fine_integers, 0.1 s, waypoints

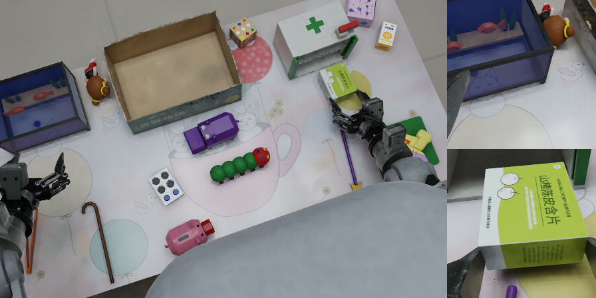R 397 -380 37, 86 6 -50, 7 -100 0, 67. L 418 322 232, 77 -24 -59, -29 -96 1, 88. Camera 99 33 1221, 21 -7 -97, -31 -95 0
39701,-37977,3678,-26939,-968,-15529,6747,41812,32173,23210,26494,-3812,13510,8820

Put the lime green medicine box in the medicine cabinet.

44341,-37495,2957,-26931,-968,-15521,2626,41812,32173,23210,26494,-3812,13510,8820
